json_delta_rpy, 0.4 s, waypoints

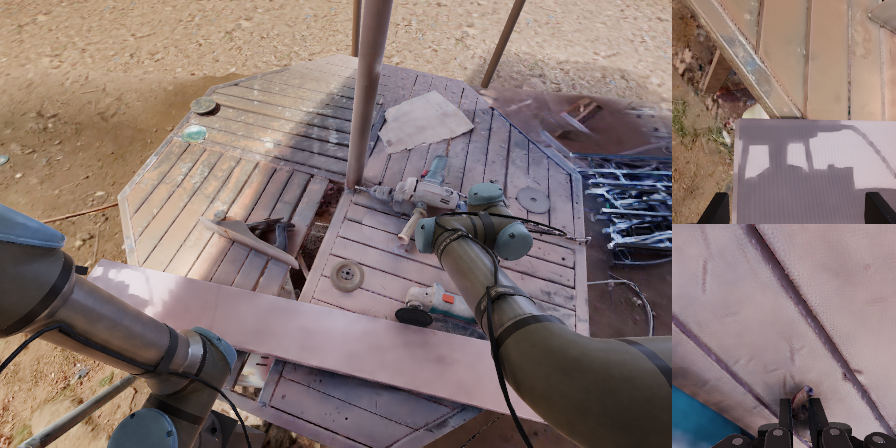R 581 -259 16, -31 -31 -90, 83 -56 -9, 15. L 245 751 102, 35 -39 -85, 7 -89 44, 87. Camera 125 2 901, 51 18 -84, 33 -94 0

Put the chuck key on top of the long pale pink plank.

{"right": {"position": {"x": 3.8, "y": 11.6, "z": 52.5}, "grip": 0.00}}
